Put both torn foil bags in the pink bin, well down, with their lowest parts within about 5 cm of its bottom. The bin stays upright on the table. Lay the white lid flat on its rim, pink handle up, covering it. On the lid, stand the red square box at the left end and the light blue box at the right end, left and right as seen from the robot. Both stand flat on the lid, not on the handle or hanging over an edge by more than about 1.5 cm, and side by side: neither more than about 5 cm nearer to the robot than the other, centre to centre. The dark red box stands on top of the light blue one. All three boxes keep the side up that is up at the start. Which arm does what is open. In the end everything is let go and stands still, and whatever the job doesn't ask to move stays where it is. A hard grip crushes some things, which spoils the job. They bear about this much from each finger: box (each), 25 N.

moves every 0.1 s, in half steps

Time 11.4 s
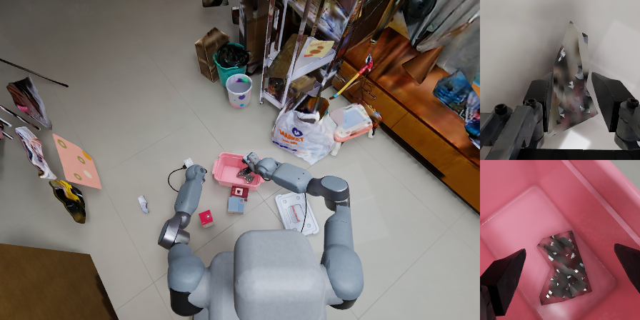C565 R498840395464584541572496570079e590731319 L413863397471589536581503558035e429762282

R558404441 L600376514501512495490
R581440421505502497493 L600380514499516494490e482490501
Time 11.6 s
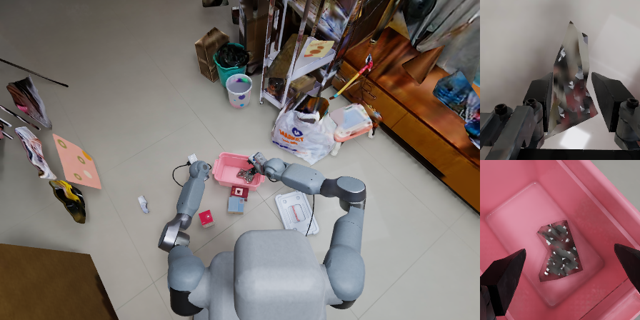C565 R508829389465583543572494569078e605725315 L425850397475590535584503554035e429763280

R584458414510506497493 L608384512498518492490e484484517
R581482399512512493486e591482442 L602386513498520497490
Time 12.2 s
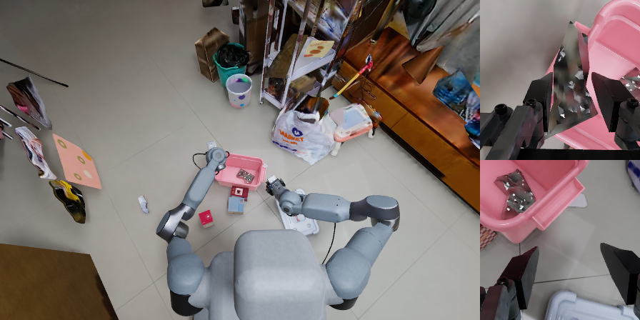C565 R537827364487575565582471550054e628725297 L459825396486594530593502537035e429756291

R580544388515520482486 L615502512495516496490e536476551
R577556383512522481486 L577566507493514500490
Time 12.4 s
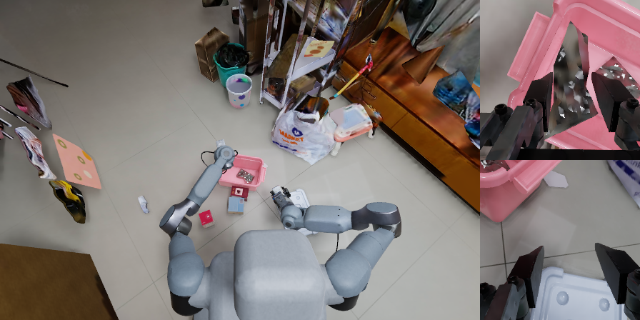C565 R546830355497571571583462541045e629729292 L471828397489595529595501532035e433754295

R576560386512522481486e500564442 L552608508493514500490
R574568387507520481486e497568437 L518632506491508501490
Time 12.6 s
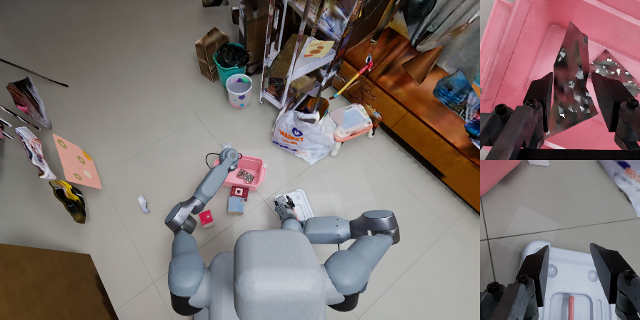C565 R554836345508567574583455532036e629735286 L476841398492596527596501527035e437754297

R571574386506518482490 L504634507494504501490e532482534
R567574398506512487495 L495622510e533478536
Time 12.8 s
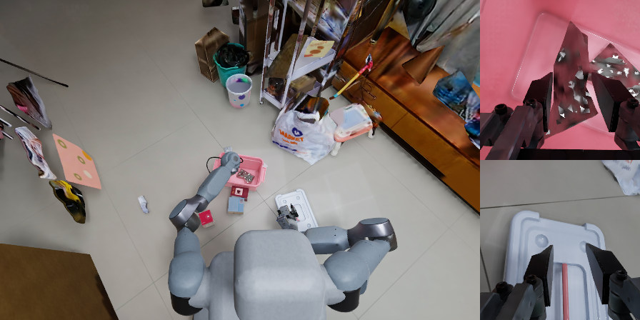C565 R561842336516563576583450525030e628741281 L477855398493596525597500526035e442753300

R563580399501508490500 L484610512
R552566424499504494500e506530440 L487574510
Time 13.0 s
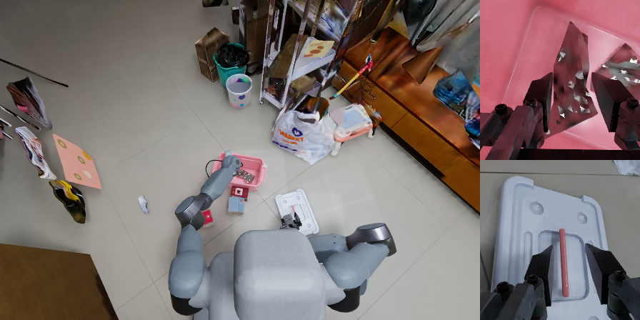C565 R567849327519562576582447523029e628744277 L477866399492597525597501525035e446752303

R533552447e509522445 L488542507
R523530472 L491512512503500501514
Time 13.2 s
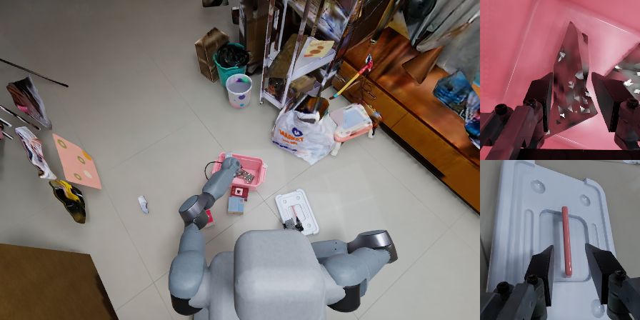C565 R570853323519562576582447523029e629746272 L475870399491597524597502526036e449751304

R510512489 L499496510503500501513e499490510
L502492511503500501510e496490509
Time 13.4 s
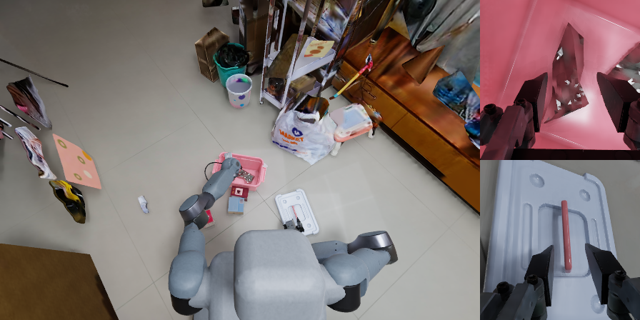C565 R570854322520562576582447523029e629746271 L476871398491597524597502526045e449751304

L499490514
L500490512
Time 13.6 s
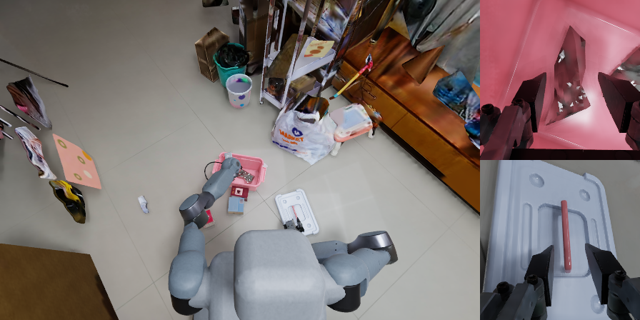C565 R570854322520562576582447523029e629746271 L475870399491596525597502526046e449750305

L502490511
L502492508
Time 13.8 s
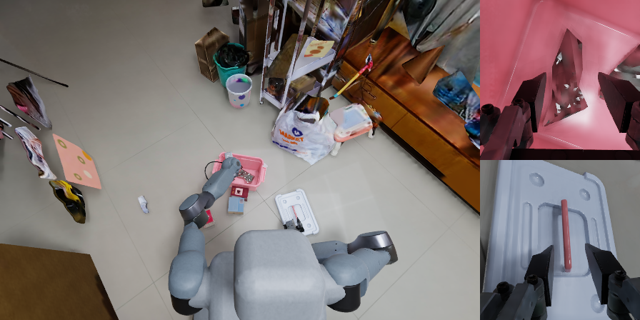C565 R570854322520563576582447523029e629746271 L476870400491596525597502526046e449750305

L500496504
hold
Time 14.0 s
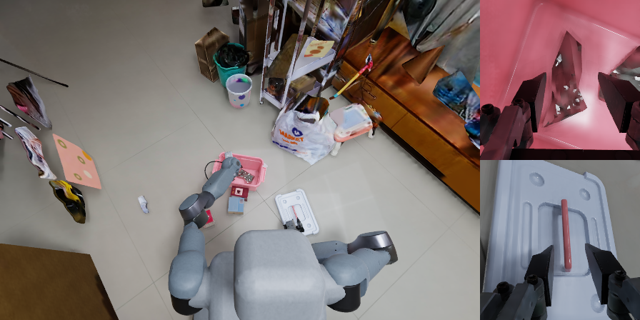C565 R570854322520563576582447523029e629746271 L476869400491596526597502526046e449750305

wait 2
R504516518 L501462497
R507534538 L500426496
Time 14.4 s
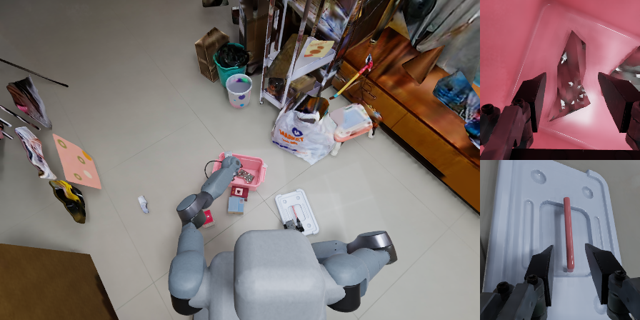C565 R570857324519563575582447524029e628747272 L474865399490596525596504527046e445750304

R512540554 L511388495503502498509
R515540559e482518501 L521368488503504498509
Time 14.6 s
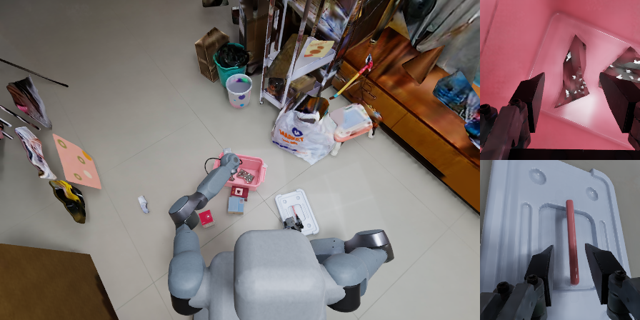C565 R571861329519563575582447524029e626748273 L473853398489596525596504527051e437749302

R514530546e488514496 L526364466510510497530e406476480
R514522527 L526370447514514496526e396470475
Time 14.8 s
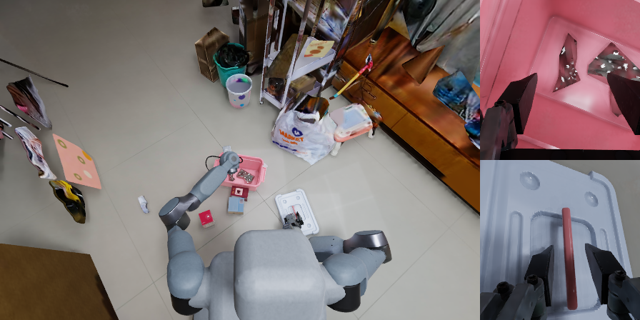C565 R573864333519563576582447523029e625749272 L474839394491595528597502525068e428748299

R505512509499502498493 L523414407515520502537
R502502503500502500493 L537448379517520501525
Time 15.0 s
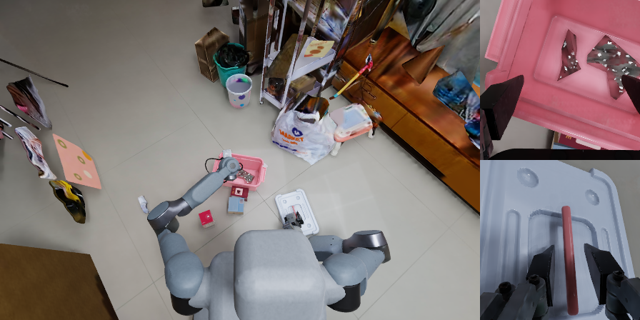C565 R573865334520563575582447523026e625749272 L476831386491593535598502520090e419746294

R498498501500500500486 L536504354514520501516
R498500501500500500486 L535530357513520499505e438508425
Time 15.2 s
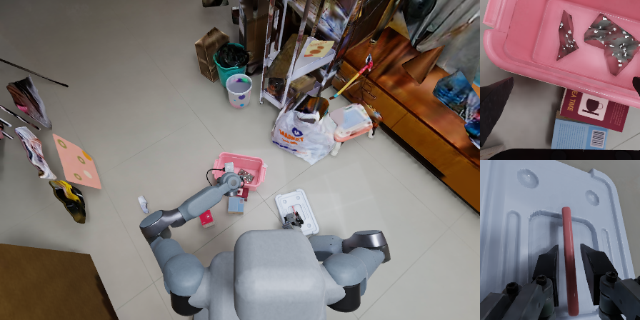C565 R573865334520563575582447522018e625750272 L478831373492591542599502514100e412748286

R500500500500500500488 L530560357511520498500e453512426
R500500500500500500491 L529572367513520499500
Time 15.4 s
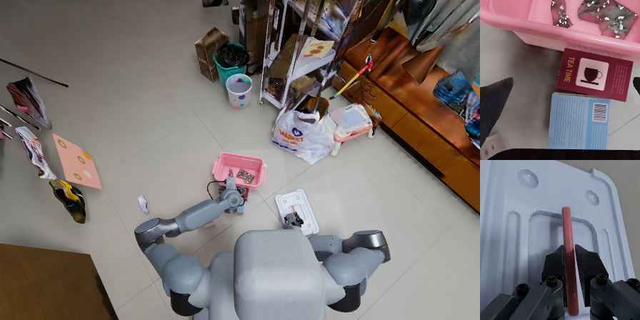C565 R573865334520563575582447522009e625750272 L481836362495588548600501507100e407749279

R500500500500500500493 L525590375509514499500
R500500500500500500494 L523596383504510500500
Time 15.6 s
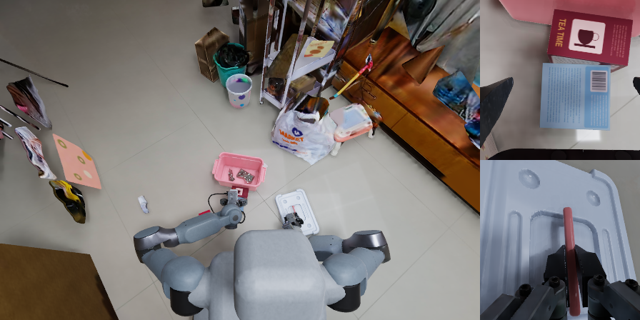C565 R573865334520563575582447522008e625750272 L484845350498586551600501503100e406751273

R500500500500500500495 L513580424500506500500
R500500500500500500495 L506564456
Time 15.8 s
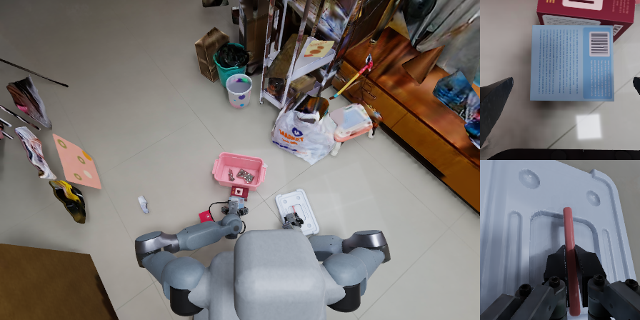C565 R573865334520563575582447522008e625750272 L485851344499586551600501501100e406753270

L503530489e508514483
Re501504490 L500512493e503510486
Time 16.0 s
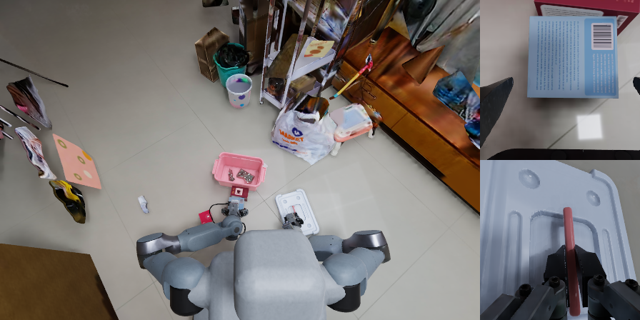C565 R573865334520563575582447523008e625750272 L485855342499586551600501501100e407755268

Re501504490 L502502499
hold
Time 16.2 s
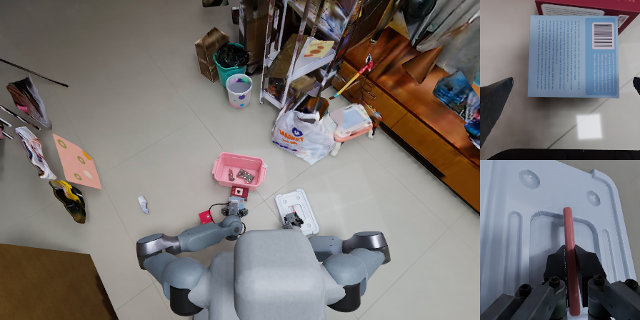C565 R573865334520563575582447522008e625750271 L485855343499586551600501501100e407755268

L504502500
L504502500
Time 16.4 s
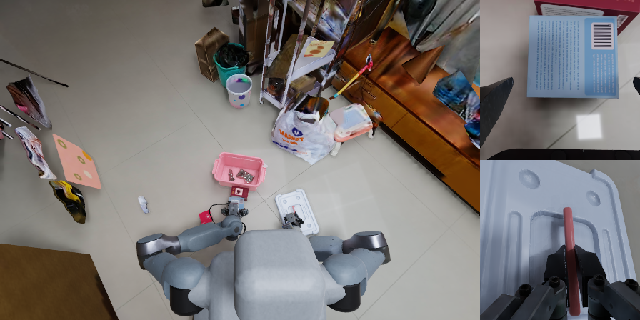C565 R573865334520563575582447522008e625750271 L485855343499586551600501501100e407755268

hold
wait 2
R498462501 L501520509500502500500
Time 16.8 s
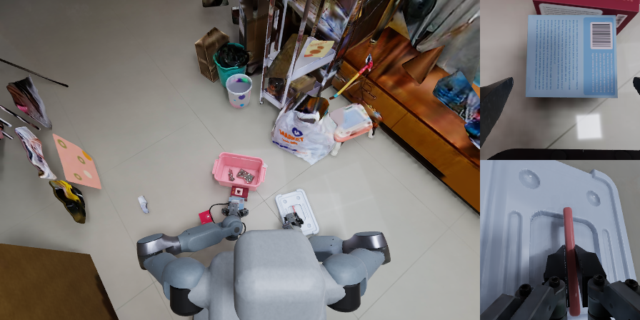C565 R573864334520563575582447523008e626749271 L486856343499586551600500501100e408755268

R498426501 L501540518
R487384513501496502493 L495554526
